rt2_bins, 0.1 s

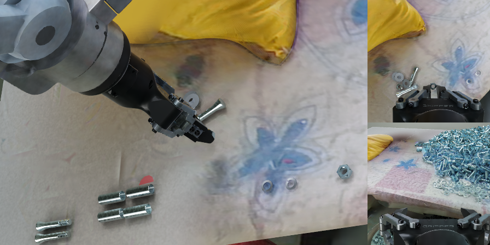R 297 -330 111, 78 23 -58, 26 -96 -3, 103. L 503 188 37, 2 -2 -100, -76 -65 0, 14. Camera 109 -233 710, 46 49 -74, 4 -84 -54

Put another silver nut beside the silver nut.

0 128 128 128 128 128 128 0 124 116 128 127 128 117 234
